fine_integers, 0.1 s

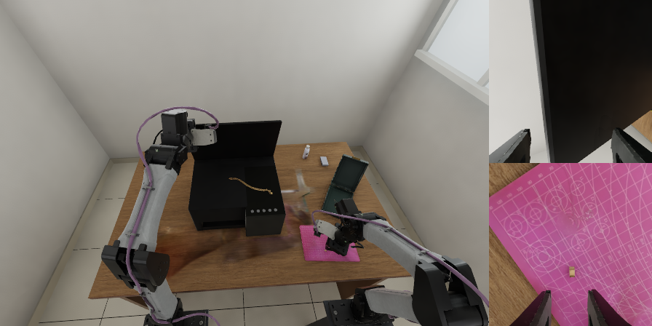R 212 -264 64, 10 18 -98, 83 -56 -2, 22. L 511 239 427, 92 0 -39, -39 0 -92, 49. Camera -80 76 898, 67 -3 -74, -6 -100 -1
21188,-26429,6379,-26702,-14062,-2608,2154,51082,23851,42709,-15002,14953,-9877,4862

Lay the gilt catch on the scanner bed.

21151,-26622,5236,-26663,-14296,-2643,2202,51076,23853,42720,-15013,14955,-9878,4770
